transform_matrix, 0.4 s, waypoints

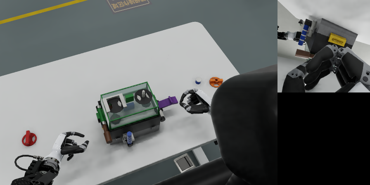R 403 -168 126, 48 86 17, 87 -49 -2, 0, tips -66 121 182, -75 151 201, -73 119 151, -92 124 140, -112 129 130. L 417 185 88, 19 -97 -15, 91 23 -35, 29, tips 49 113 185, 52 179 195, 53 126 143, 74 131 135, 94 134 126. Camera -26 173 968, 51 -22 -83, -39 -92 0
right matrix: -0.067 0.874 0.482 0.403 -0.152 -0.486 0.860 -0.168 0.986 -0.015 0.166 0.126; gripper: 0.000; thumb: -0.066 0.121 0.182; index: -0.075 0.151 0.201; middle: -0.073 0.119 0.151; ring: -0.092 0.124 0.140; little: -0.112 0.129 0.130
left matrix: -0.373 0.908 0.192 0.417 0.067 0.233 -0.970 0.185 -0.925 -0.349 -0.148 0.088; gripper: 0.029; thumb: 0.049 0.113 0.185; index: 0.052 0.179 0.195; middle: 0.053 0.126 0.143; ring: 0.074 0.131 0.135; little: 0.094 0.134 0.126

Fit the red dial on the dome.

right matrix: 0.022 0.958 0.285 0.424 0.108 -0.285 0.952 -0.282 0.994 0.010 -0.110 0.198; thumb: -0.066 0.121 0.183
left matrix: -0.455 0.728 0.513 0.460 0.130 0.624 -0.771 0.277 -0.881 -0.284 -0.379 0.077; gripper: 0.035; thumb: 0.049 0.114 0.185
